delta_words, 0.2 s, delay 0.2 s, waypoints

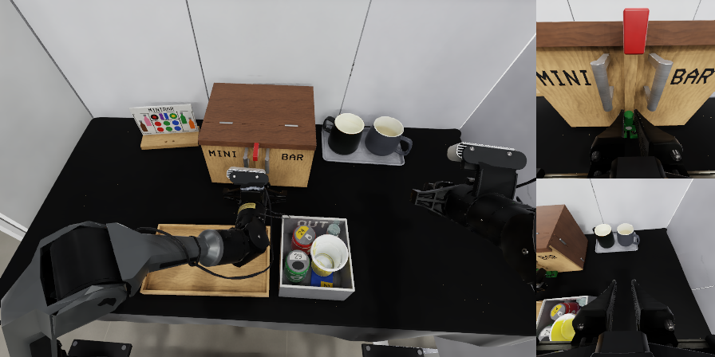R 298 403 255, 8 69 72, 99 2 -13, 24. L -26 553 390, 6 35 94, 100 -1 -7, 13. Camera 638, 0 82 57, 100 0 0

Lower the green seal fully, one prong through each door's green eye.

R left 1 down 1 tipaway 0 open 1 L left 1 down 16 ccw 1 close 5
